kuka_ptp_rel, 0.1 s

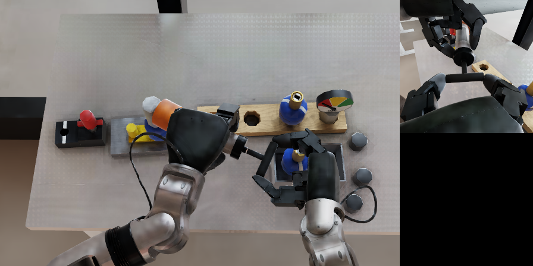R joints 7 -14 13 -27 0 41 -18, 278 -85 118, 44 84 -32, 89 -46 1, 57, tips -15 47 130, -16 115 128, -47 42 59. L joints -27 19 -57 -13 57 49 -1, 306 -15 127, 31 -34 -89, 81 -40 43, 34, tips 8 63 125, 9 104 132, 45 42 56. Camera 8 -4 865, 39 4 -92, 2 -100 -3

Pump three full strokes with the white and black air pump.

R: PTP_REL {A1 -0.09, A2 0.05, A3 -0.01, A4 -0.17, A5 -0.18, A6 0.57, A7 -0.17}
R: GRIP(41.9)
L: GRIP(14.9)
